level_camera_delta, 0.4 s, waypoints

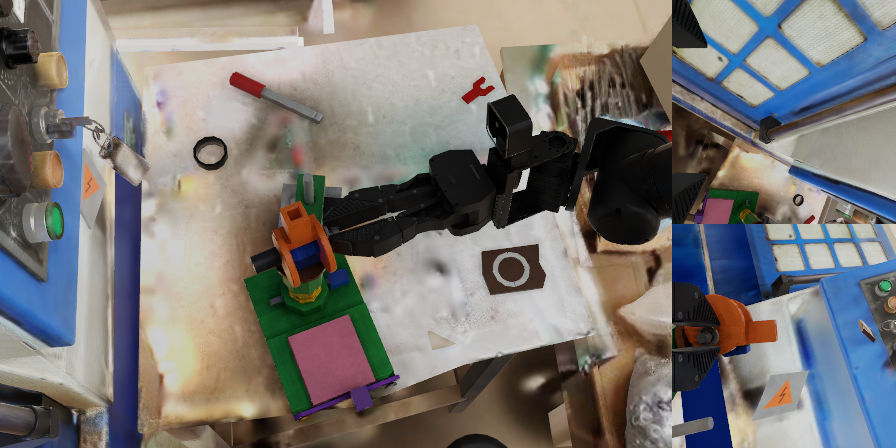R 2 851 326, -94 0 -34, -33 27 90, 19. L -209 511 -73, -32 84 44, 81 0 59, 108. Camera 1039, 0 93 37, 100 0 0

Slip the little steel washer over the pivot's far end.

R496501499500500500481 L500500500500500500501
